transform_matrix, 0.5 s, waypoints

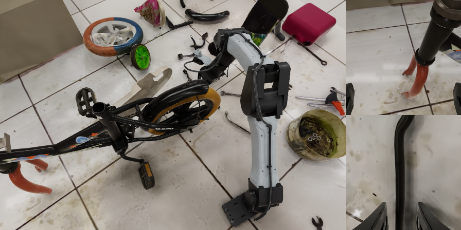R 463 -288 21, 6 49 -87, 24 -85 -47, 30. L 276 389 304, 84 0 -54, 0 -100 0, 98. Camera 112 17 702, 37 -19 -91, -45 -89 0
right matrix: 0.968 0.244 0.062 0.463 0.182 -0.850 0.495 -0.288 0.173 -0.468 -0.867 0.021; gripper: 0.030
left matrix: 0.544 0.003 0.839 0.276 0.005 -1.000 0.000 0.389 0.839 0.005 -0.544 0.304; gripper: 0.098

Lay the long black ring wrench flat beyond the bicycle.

right matrix: 0.967 0.249 0.048 0.457 0.187 -0.829 0.528 -0.289 0.171 -0.501 -0.848 0.016
left matrix: 0.544 0.002 0.839 0.276 0.005 -1.000 -0.001 0.389 0.839 0.005 -0.544 0.304
